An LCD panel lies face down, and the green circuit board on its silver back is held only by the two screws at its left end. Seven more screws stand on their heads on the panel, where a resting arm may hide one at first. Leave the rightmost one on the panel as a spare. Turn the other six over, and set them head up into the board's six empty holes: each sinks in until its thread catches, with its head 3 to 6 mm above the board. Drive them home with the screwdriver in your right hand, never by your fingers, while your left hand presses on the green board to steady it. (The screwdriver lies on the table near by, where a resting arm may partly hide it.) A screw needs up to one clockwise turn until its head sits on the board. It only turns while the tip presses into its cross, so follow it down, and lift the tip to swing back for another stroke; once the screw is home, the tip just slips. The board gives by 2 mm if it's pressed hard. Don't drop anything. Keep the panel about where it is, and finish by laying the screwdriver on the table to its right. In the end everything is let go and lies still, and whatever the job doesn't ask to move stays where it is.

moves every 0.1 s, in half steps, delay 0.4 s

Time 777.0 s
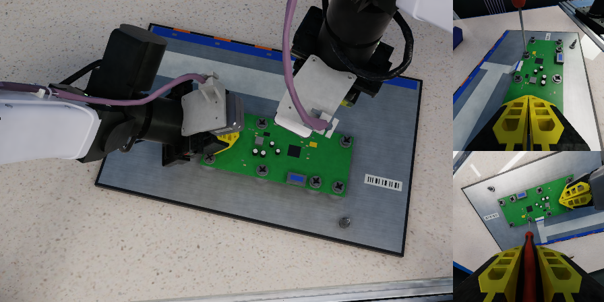C568 R535646328500600503411499546018 L510674325583555507503508400000

R498528500492496495490 L479550470481498514500
R498528500492496495490 L479550470481498514500
R498528500492496495490 L479550470481498514500
R498528500492498495490 L479552468481498514500
R498524500492498495490 L479550468481498514500
R498518500492498495490 L479550470481498514500
R498518500494542495490 L479550470481498514500
R498518500494588495490 L479550470481498514500
R498518500494626495490 L479550468481498514500
R498518500494648495490 L479552468481498514500
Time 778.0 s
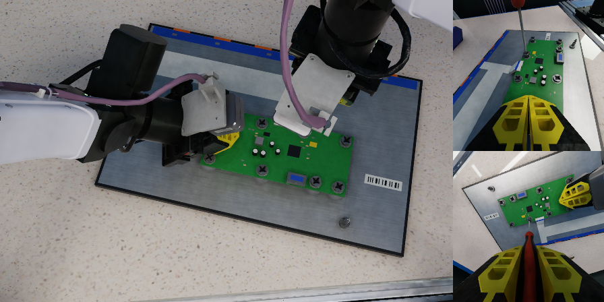C568 R535646329501600502411500546018 L510674325583555507503508400000

R498518502496658496490 L479550470481498514500
R498518502496664496490 L479550470481498514500
R498516502496666496490 L479550468481498514500
R498516502496668496490 L479550468481498514500
